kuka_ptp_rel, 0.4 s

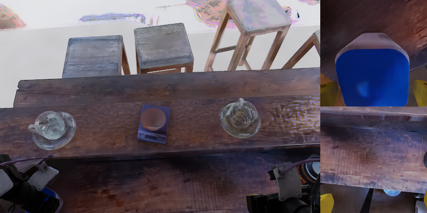R joints -20 50 36 -50 -18 -32, 207 -262 261, 50 15 -86, 27 -96 -1, 94. L joints 45 97 35 -29 0 64, 152 396 105, -1 0 -100, -32 -95 1, 82. Camera 54 11 956, 48 5 -87, 10 -100 0

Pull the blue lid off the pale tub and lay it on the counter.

R: GRIP(94.4)
L: PTP_REL {A1 0.11, A2 0.00, A3 -0.05, A4 -0.16, A5 0.35, A6 -0.40}
L: GRIP(79.9)
